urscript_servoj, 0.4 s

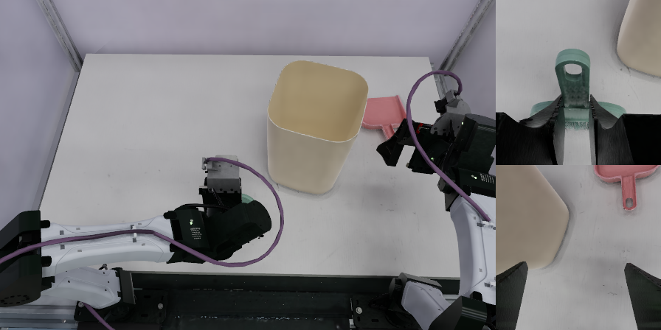R joints -14 59 48 -25 -25 4, 308 -310 203, 82 22 -53, 6 -95 -30, 96. L joints -73 73 49 -26 -62 -50, 214 72 181, 93 -2 -36, -1 -100 3, 24. Camera -173 12 956, 50 2 -87, 2 -100 -1
servoj([-0.2503, 1.0382, 0.8338, -0.4285, -0.4339, 0.0684]) # right
rq_move(1) # right
servoj([-1.2749, 1.2790, 0.8529, -0.4623, -1.0856, -0.8702]) # left
rq_move(192) # left

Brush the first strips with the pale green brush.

servoj([-1.2771, 1.2745, 0.8405, -0.5071, -1.1004, -0.8801]) # left
rq_move(255) # left
